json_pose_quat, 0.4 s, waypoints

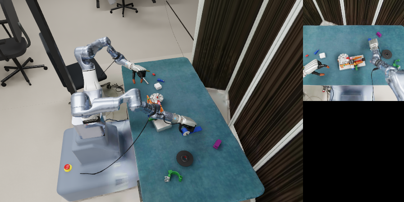R 571 -210 74, -14 7 -99, 98 13 -13, 42, tips -23 94 112, -39 129 134, -34 77 77, -48 82 64, -65 80 58. L 313 197 208, -24 -79 -56, 65 -56 51, 64, tips -3 87 129, 11 138 149, 13 82 71, 32 78 72, 49 80 66. Camera 225 -829 1142, 12 65 -75, 98 -19 -1
{"right": {"position": [0.571, -0.210, 0.074], "rotation": [0.074, -0.658, -0.749, 0.019], "gripper": 0.042, "thumb": [-0.023, 0.094, 0.112], "index": [-0.039, 0.129, 0.134], "middle": [-0.034, 0.077, 0.077], "ring": [-0.048, 0.082, 0.064], "little": [-0.065, 0.080, 0.058]}, "left": {"position": [0.313, 0.197, 0.208], "rotation": [0.388, 0.842, 0.265, -0.266], "gripper": 0.064, "thumb": [-0.003, 0.087, 0.129], "index": [0.011, 0.138, 0.149], "middle": [0.013, 0.082, 0.071], "ring": [0.032, 0.078, 0.072], "little": [0.049, 0.080, 0.066]}}

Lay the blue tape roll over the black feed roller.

{"right": {"position": [0.526, -0.211, 0.136], "rotation": [0.033, -0.489, -0.871, -0.022], "gripper": 0.000, "middle": [-0.034, 0.078, 0.077]}, "left": {"gripper": 0.070}}
